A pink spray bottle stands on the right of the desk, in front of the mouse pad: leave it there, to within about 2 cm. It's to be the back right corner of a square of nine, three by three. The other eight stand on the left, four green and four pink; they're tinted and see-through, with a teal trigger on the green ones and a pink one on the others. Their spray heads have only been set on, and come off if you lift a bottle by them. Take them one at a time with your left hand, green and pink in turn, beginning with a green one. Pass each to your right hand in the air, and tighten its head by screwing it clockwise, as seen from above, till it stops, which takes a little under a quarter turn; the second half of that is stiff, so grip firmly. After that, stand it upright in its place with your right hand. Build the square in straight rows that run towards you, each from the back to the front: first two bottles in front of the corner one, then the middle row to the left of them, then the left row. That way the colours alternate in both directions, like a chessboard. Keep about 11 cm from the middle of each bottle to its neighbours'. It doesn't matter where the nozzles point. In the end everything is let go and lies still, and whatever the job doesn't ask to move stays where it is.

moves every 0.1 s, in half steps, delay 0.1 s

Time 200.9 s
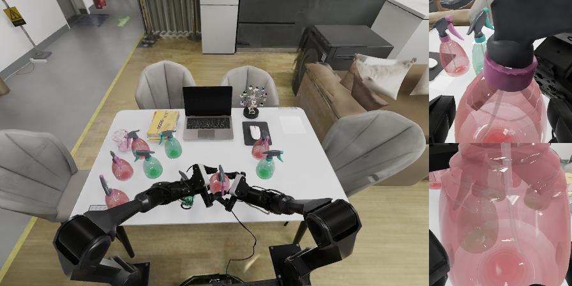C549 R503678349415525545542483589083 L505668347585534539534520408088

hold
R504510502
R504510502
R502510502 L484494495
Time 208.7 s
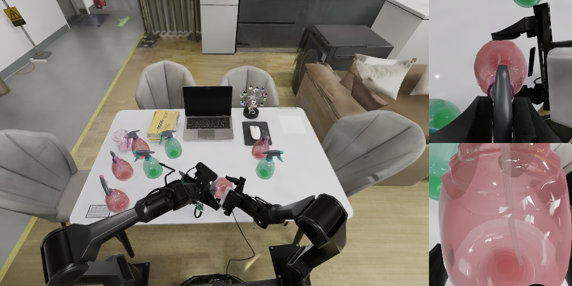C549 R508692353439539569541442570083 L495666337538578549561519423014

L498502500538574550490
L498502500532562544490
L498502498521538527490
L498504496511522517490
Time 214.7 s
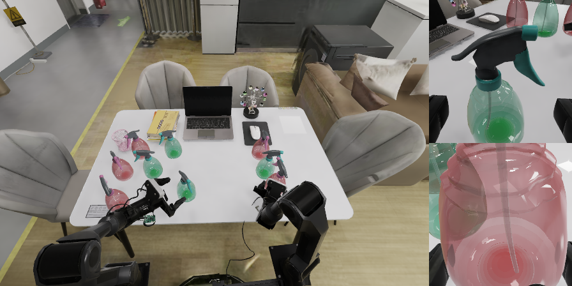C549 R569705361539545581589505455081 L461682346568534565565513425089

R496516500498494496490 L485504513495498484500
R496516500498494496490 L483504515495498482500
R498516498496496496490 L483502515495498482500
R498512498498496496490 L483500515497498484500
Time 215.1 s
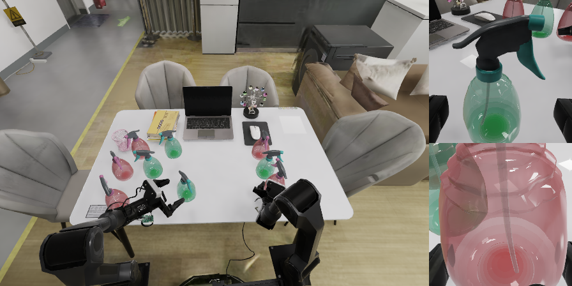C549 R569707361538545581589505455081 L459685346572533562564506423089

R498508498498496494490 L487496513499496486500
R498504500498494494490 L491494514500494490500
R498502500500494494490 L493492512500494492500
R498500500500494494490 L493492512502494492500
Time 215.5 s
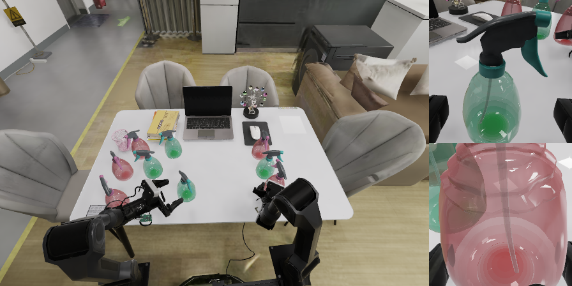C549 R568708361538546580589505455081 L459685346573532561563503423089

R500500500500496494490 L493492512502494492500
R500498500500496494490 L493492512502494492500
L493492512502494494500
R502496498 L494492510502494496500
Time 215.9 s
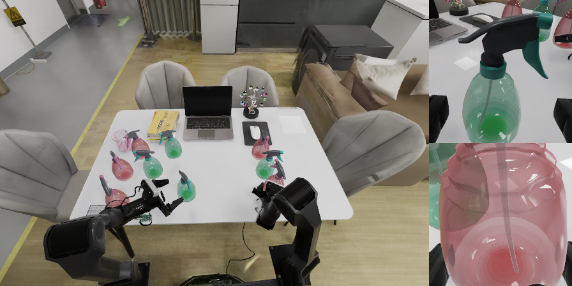C549 R568709361537546581590504456081 L458685347573530562564501423089

R504496498 L496496506
R504496498 L498498502
R502496500
R502496500
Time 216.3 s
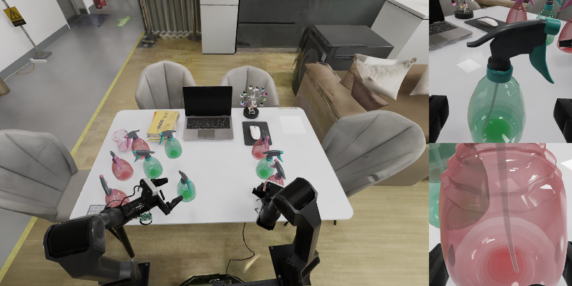C549 R568709361537546581590503457081 L458684348572529563566501425089

R502496500
R502496502
R502496502502502498514 L515520517
R502496502502502498510 L530538535502500502500
R502496502502502500507 L534540540
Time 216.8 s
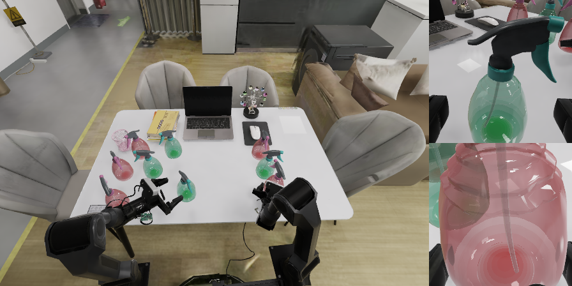C549 R568709360537546581590502457089 L459687350572529563566500425089

R502494502 L538534540
R502494502 L540530538
R498490498 L539522532
R496484494 L533512524506504500500
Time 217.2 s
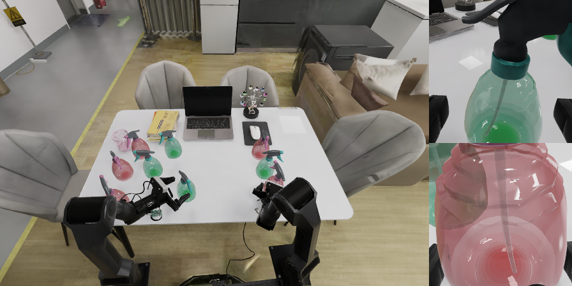C549 R569709360538546580590502457089 L464695356570531564567500426089

R489472479 L523502513506504500500
R484464463 L520494507506506500500
R480458449 L516490503506506500500
R479456443 L514488501506506500500
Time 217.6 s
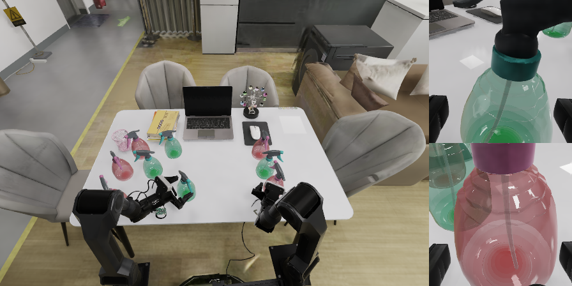C549 R566702356538543582590504456089 L466697358570531564568501426089

R482466449 L512488499506506500500
R486476457494498500500 L512486497506506500500
R493488474 L512486497504506500500
R497496488 L510486496504506500500
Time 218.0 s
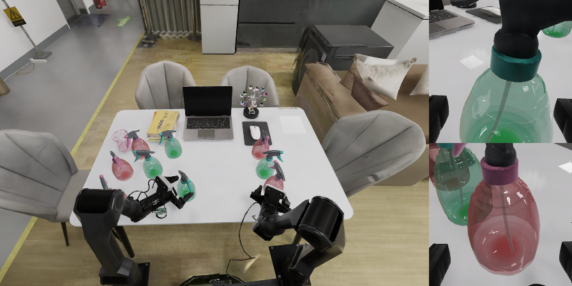C549 R563697349538545581590505456089 L466697358570531564567501426089

R498502496 L508488498504504500460
R498504500 L506490496504504500460
L506492496502504500472
L504494498502502500474
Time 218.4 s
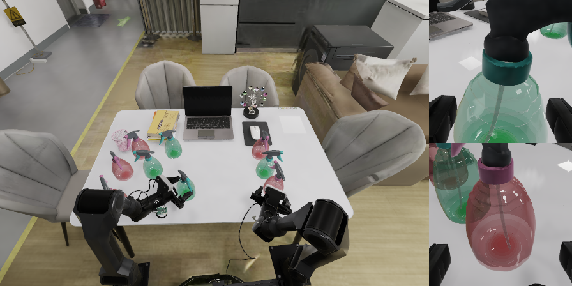C549 R563697349538545581589504455089 L467696358571530564566502425075

R496502502 L502494500502500500474
R496502502 L500498500500500498474
R496502502 L498482500
L498464500
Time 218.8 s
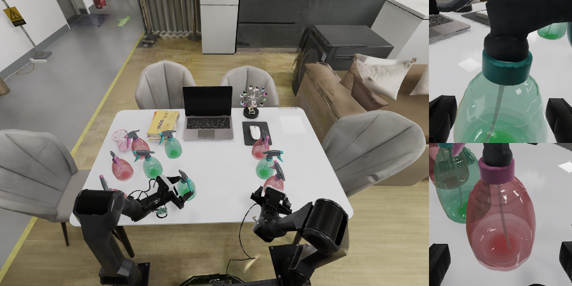C549 R563697349537545581590503457089 L468695358572529563565502424075

R476496491502484502500 L500454500
R457490482504470504500 L500458502
R441486481506460506500 L504464500496502502490
R435482485508456508500 L510468498
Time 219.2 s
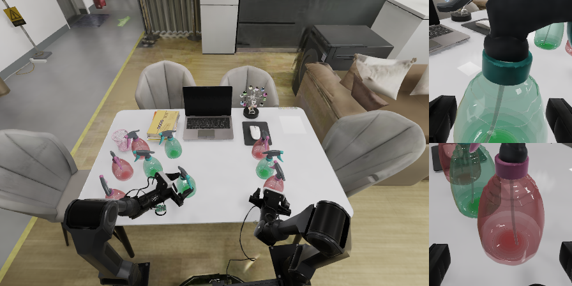C549 R558695347526543586595503469089 L468686358573528563565503424075

R430482491508454508500 L520472495496506502490
R428484495506454508500 L526476493496508500490
R426486497506454508500 L528480493496508500490
R422490496504452508500 L530482493496508500490
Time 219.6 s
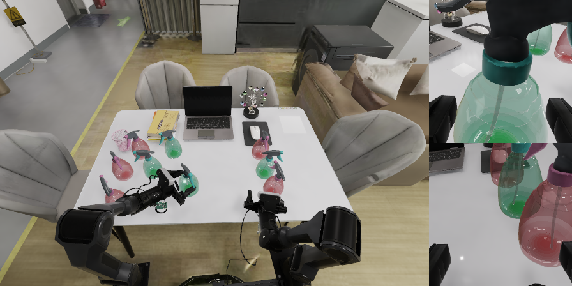C549 R548691347503537593600506495089 L473681356577528558559504420075

R420494492502450506500 L532484493498508500490
R420496490500450504500 L532486493498510500490
R422498488498450502500 L532486493498510500490
R423500484496452500500 L534488496496510502490
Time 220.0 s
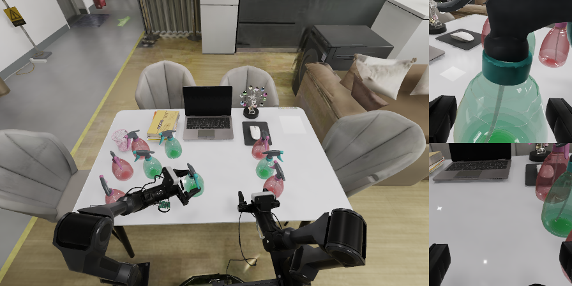C549 R536686347477529593597506522089 L480677353582527551552504415075

R423504480494450498500 L534488496496508502490
R423506476492452498500 L536488496496508502490
R425504475494452496500 L536486494498508500490
R427500473494452496500 L536486496498508500490
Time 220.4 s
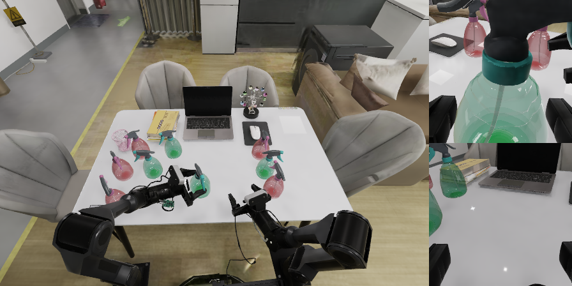C549 R524683345453523585588503548089 L487675351586528543543505410075

R433494475496456494500 L532486495498506500490
R441492479496462494500 L528488499498504500490
R451492486496472494500 L522492501496502500490
R472498495494484496500 L512496509
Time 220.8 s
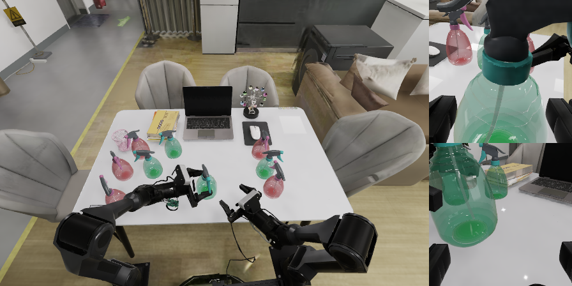C549 R514680340434520572573499568089 L493672348589527536536506407075

R480500501492490496500 L508498510496496502490
R484500503492492496500 L506498510496494502490
R484498505494492496500 L508498510496494500490
R486498505494494494500 L505498512498494500490
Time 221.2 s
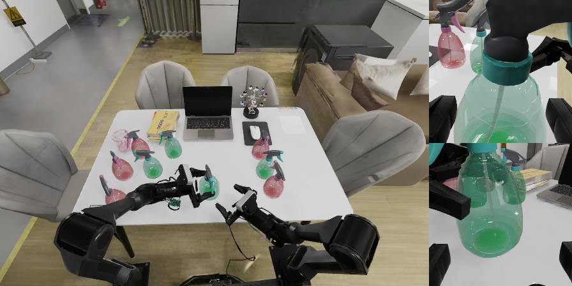C549 R510678338427518566567498574089 L495671347590528533533506406075

R488498507494496494500 L505498514498494500490
R490498510492498494500 L505498514498494500490
R491500512492498494500 L505500512496494500490
R493502514492500494500 L501502514496492500490
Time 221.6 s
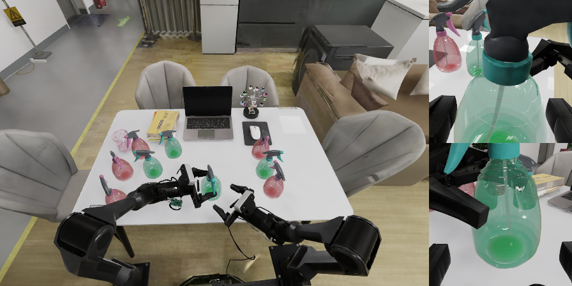C549 R507676336423517561562496579089 L497670346591527531531507405075

R499506516492502494500 L499504516496492500490
R503508518490506494500 L495504518496490500490
R505508518490508494500 L495504520496490500490
R507508520490510494500 L495504520496490502490
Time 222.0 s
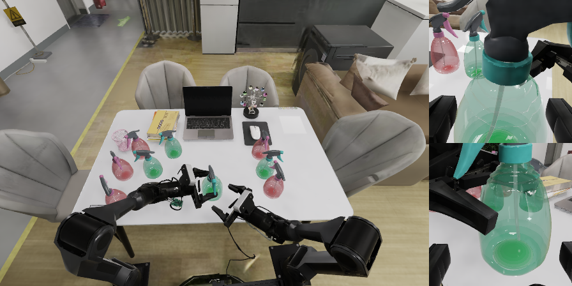C549 R506676336421517559559496580089 L497670345591527531530507405075

R507508520490510494500 L495504518496490500490
R507512516490508494500 L495504516496492500490
R507514512490506496500 L497502512496494500490
R508514506492504496500 L498502508
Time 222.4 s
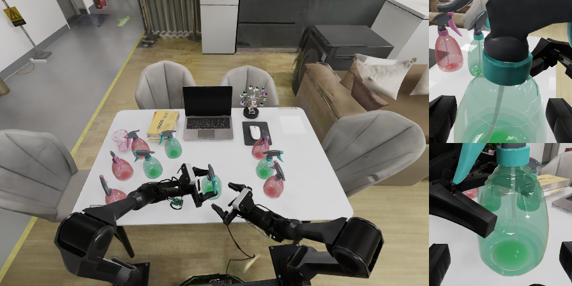C549 R506676338423519561561497579089 L497670347590528533533506406074

R504510502 L500502504
R502504500
hold
hold
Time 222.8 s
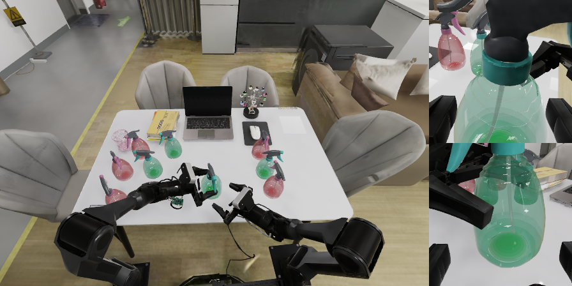C549 R507677338424522561562498578089 L497670348590528534534505406074

hold
hold
R481500523506500502500
R464502544510500502500
R452504552508500502500
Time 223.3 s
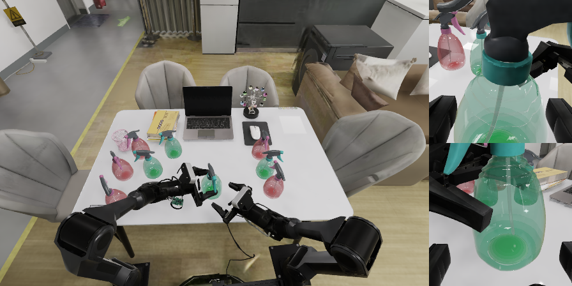C549 R504677341424521561562498578089 L497670348590528534534505406074

R450506550506500502500
R460506536
R467504525
R477500511
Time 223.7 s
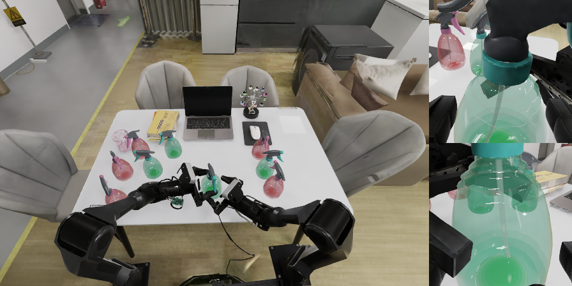C549 R498679348424520562563497578089 L497670348590528534534505406074

R486498505
R492494502
R494494500
R494492498
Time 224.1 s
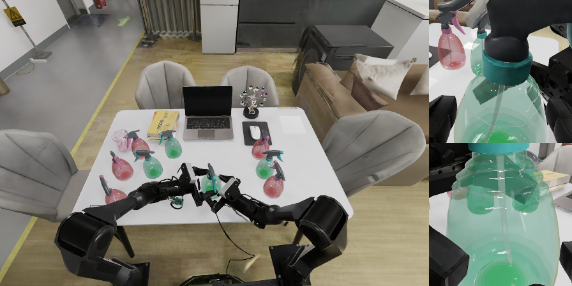C549 R497680349424520562563497578089 L497670348589529534534505406074

R494494498
R496492496
R496492496
R496494498504498500476
R498494498504500502476
R500496500502500502484
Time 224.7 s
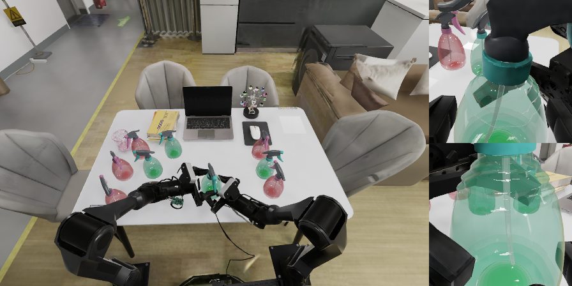C549 R496679349424520562562496578082 L497670348589528534534505406074

R500496500502500502485
R500496500502500502485
R500496498502500502485
L500502500500500500516
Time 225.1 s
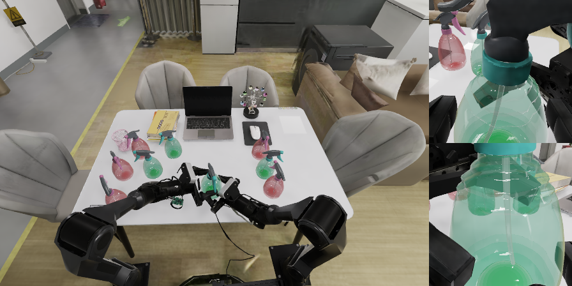C549 R496679349424519562562496578082 L497670348589528534534506406074

L500502500500500500516
L500502500500500500513
hold
R500508498
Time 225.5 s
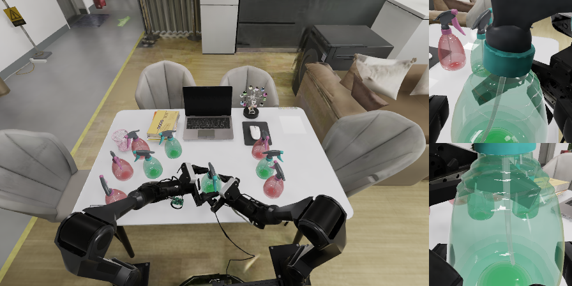C549 R496678349424517562563496578082 L497670348590528534534505406089

R500506498
R502506500
R502506500 L482496493
R500506498 L467490486
R500504498 L443484477
L425476471
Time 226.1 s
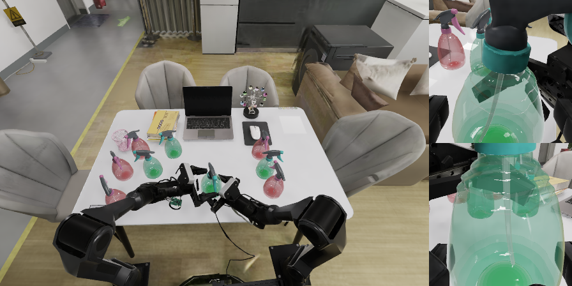C549 R496679349424518562563496578082 L493669347590528534534505406089

L427478469
R498504504502500494490 L428476493500488500500
R494508508506498490490 L429474517498474498500
R494508508506498490490 L445480526498474498500
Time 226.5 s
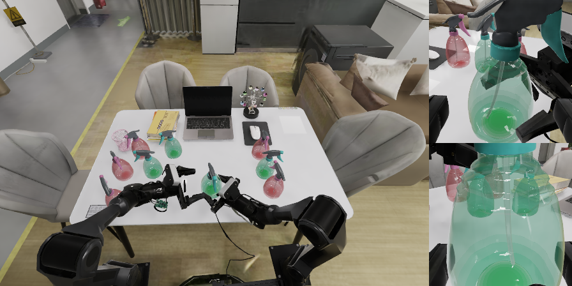C549 R496680349424519562562494578081 L482664344589526538538506408089

R492504510508498492490 L450482540498466496500
R489502512508498494490 L451484556496456496500
R489502514510498494490 L445480568494448492500
R489500514510498494490 L443478573492442490500
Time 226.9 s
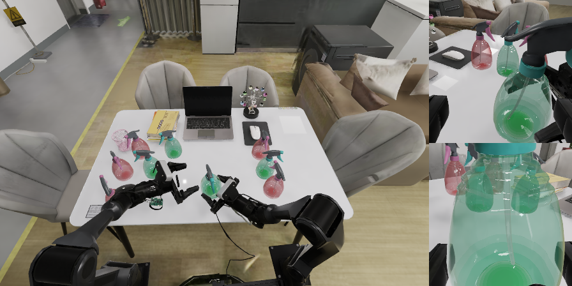C549 R495681350424521562561489578081 L476660351581523553554505416089

R489500514510498492490 L445478572489444487500
R489498516512500493490 L449480568487444487500
R487500517512498493490 L457476560485448485493
R487504517512498491490 L465470556485450485493
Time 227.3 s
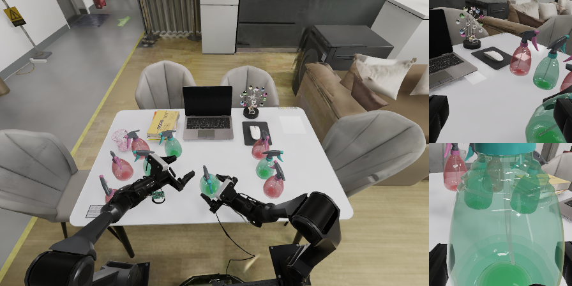C549 R494683351425522562559482578081 L469657361564523573576495435087

R487504517512498491490 L476470547481452483491
R487504519515498489490 L486474539477456485494
R487504521515498489490 L493480526473460487492
R487504521515498487490 L495484516470464489494
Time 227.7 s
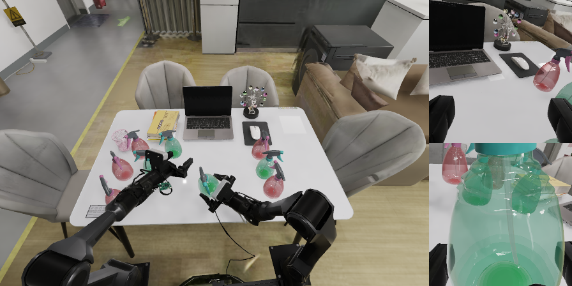C549 R492684353425523562556473578081 L467654367546528584588480458076

R487504521515498487490 L500490500466468490492
R489506522515498487490 L504494490464472490494
R489506522515498489490 L507496478462476490492
R491506524515500489490 L507498472462480490494
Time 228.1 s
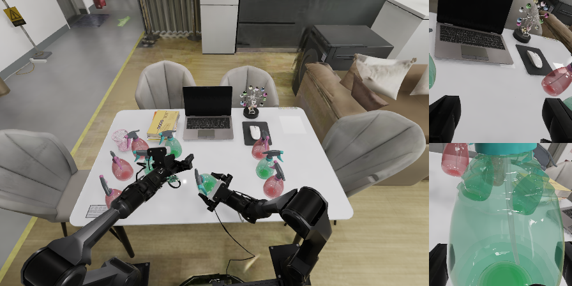C549 R491687355425525562551463577081 L469656366535544583591464481066

R491502524515500489490 L508500462460484492492
R491500524514500491490 L508502456462488494494
R491500522514500491490 L506502448462492496492
R491502522514500491490 L503500444462494496494
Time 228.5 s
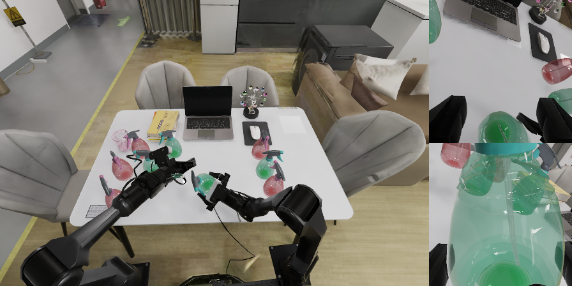C549 R489689357426526562547454575081 L472658358532562572588453501056

R493500522512500493490 L501498442464498498493
R493496520512500495490 L498496446468500501495
R493494516510500496490 L496494456474502503500
R495492516508500498490 L494492464480502505500
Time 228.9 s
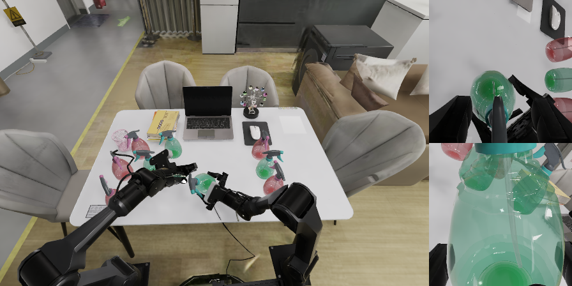C549 R488691359427527562543448574081 L474658348535574557585449515049

R495490516508500498490 L491492472486502507500
R495488514506500500490 L491492478490502508500
R497488514506502500490 L489492481492502508500
R499490514 L489494483492502506500
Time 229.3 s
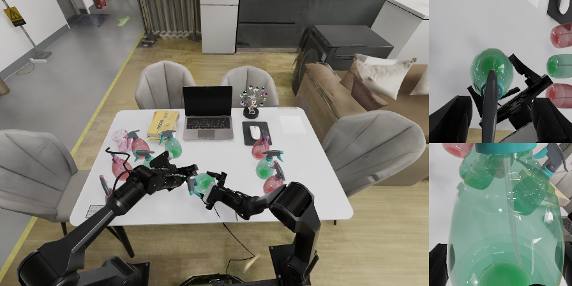C549 R487691359427527562542445573081 L475658344537579549584449519049

R499490514506502500490 L489494483494502506500
R497490514 L487494485494502508500
R497488512 L484494489496502508500
R499486512 L484496495500502510500
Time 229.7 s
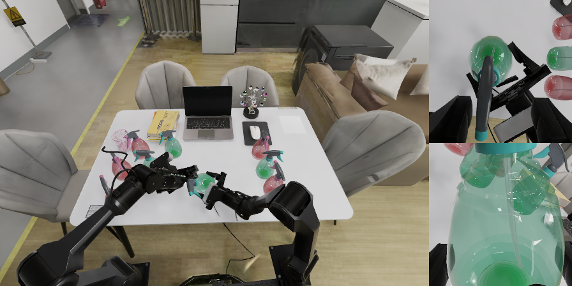C549 R487692360427528562540444572081 L476657341538581544583449522049

R499484512 L482498501502502510500
R499484512 L482498503504500510500
R500486510 L482498503504500510500
R500490506 L482498503504500510500
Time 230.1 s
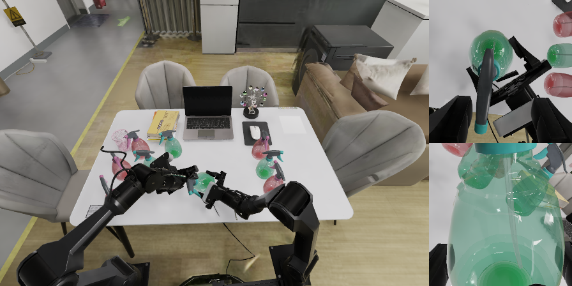C549 R487691361427527563541443572081 L476657340539581544583449522049

R500492504 L484498503504502508500
R500494502 L488498503504500506500
R500496500 L492498504
L496500504
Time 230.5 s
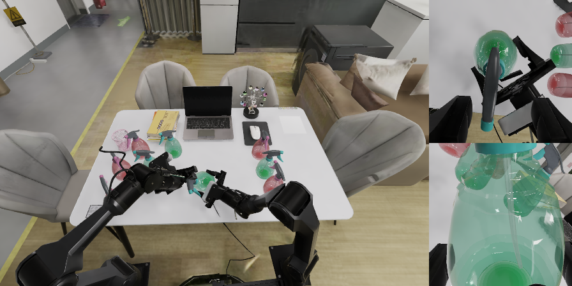C549 R487691361427526563542443571081 L474657341536582545585451521049

hold
hold
hold
L498518506502504500489
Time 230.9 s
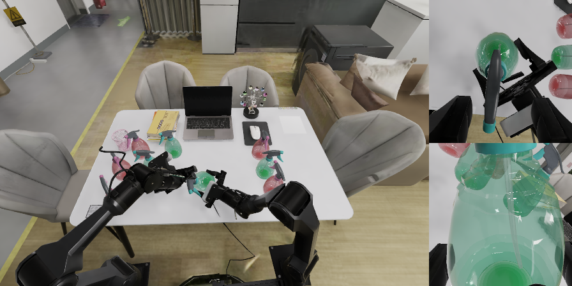C549 R487691361427526563542443571081 L474657341536582545585451521049

L495534512506506500489
L495532512506506500494
L505532512
L511528515502504498500
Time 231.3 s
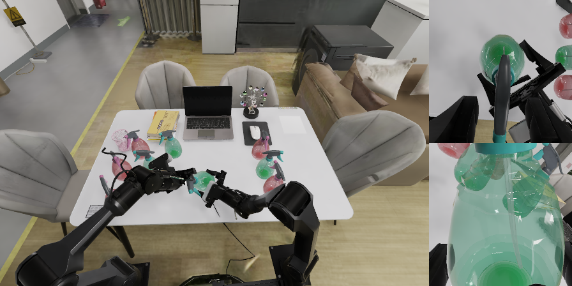C549 R487690361427526564542443571081 L473660342536581546586452517038

L513530515
L513532513500504500500
L511530513
L512528511
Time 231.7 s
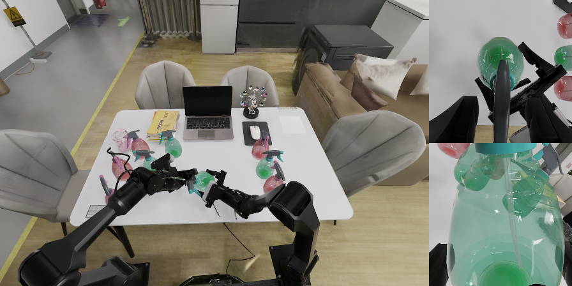C549 R487690361427526564542443571081 L474663344537580547587452514038

L512528511
L512526509498502500500
L510524506
L510524506
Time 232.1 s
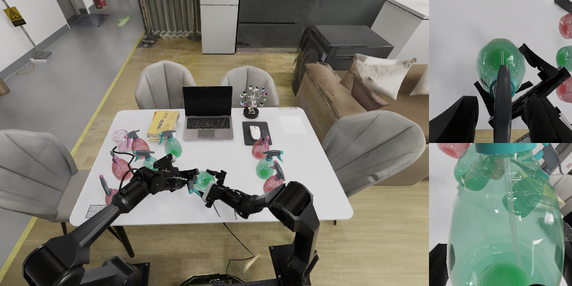C549 R487690361427526564542443571081 L475665346537580547587452513038

L508520504498500500462
L506518502496500500462
L504514500496498500477
L504514500498498500487
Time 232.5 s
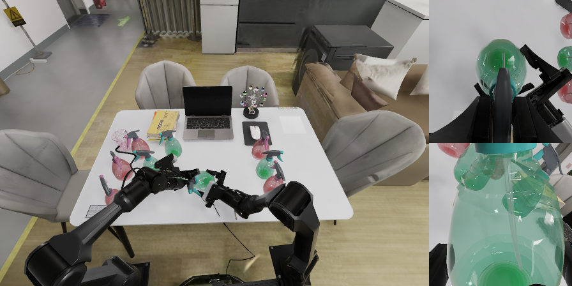C549 R487690361427526564542443571081 L476666346537580547587452513014

L504512500498500498487
L506514500498500498487
L504512500507520512490
L504512500517542527490
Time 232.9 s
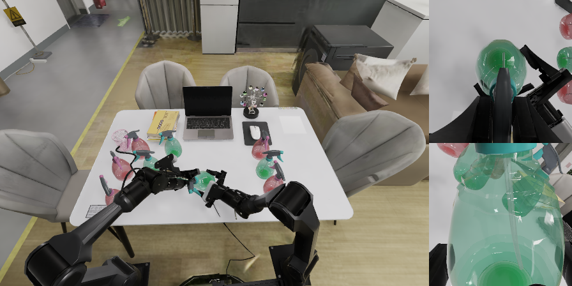C549 R487691361428526564542443571081 L476666347537580547587453512014

L502508498532572544490
R498496500 L502508498543592556490
R498494502 L502506498549602564490
R498494502 L502506498551606566490
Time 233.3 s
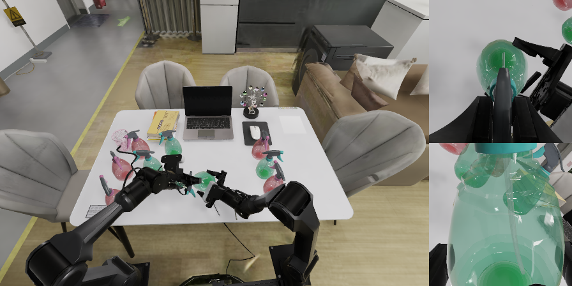C549 R488691361428527564541443571081 L476667347537580547591479465014

R498494502 L500506498547600562490
R498494502 L500506496543594560490
R498494502 L500506496536578550490
R498494502 L500506496530566541490
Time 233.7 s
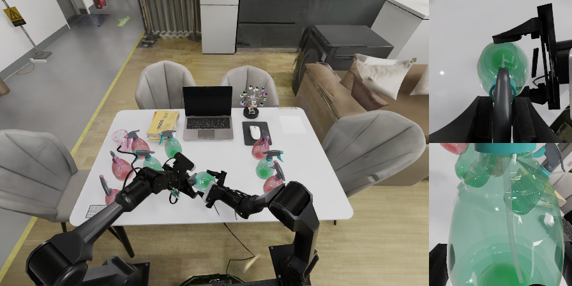C549 R488691361428527564542443571081 L476666347537580548565514425015

R498494500 L498508494521548531490
R498496500 L498510492515538527490
L496512490511530523490
L496512490509528522490
